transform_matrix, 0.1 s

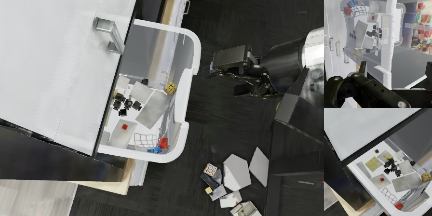R 610 12 345, 63 1 -77, 77 0 63, 88. Camera 679 207 811, 5 -26 -96, -98 -19 0
matrix: -0.004 0.774 0.633 0.610 1.000 0.001 0.005 0.012 0.004 0.633 -0.774 0.345; gripper: 0.088

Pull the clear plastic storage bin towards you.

matrix: -0.013 0.793 0.608 0.609 1.000 0.009 0.009 0.014 0.002 0.609 -0.794 0.336
